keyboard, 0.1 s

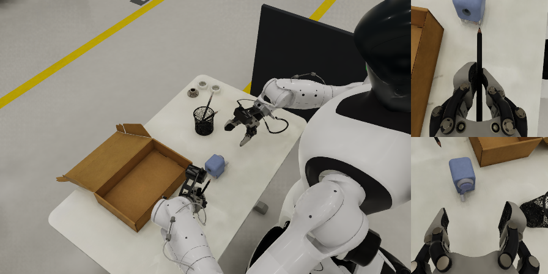R 106 1011 839, -69 56 -47, -59 -5 81, 88. L -22 1043 597, 33 67 67, 89 0 -45, 7. Camera 1126, 0 77 64, 100 0 0

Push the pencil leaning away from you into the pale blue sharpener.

R> a8 s10 i1 q2 l1 L> x7
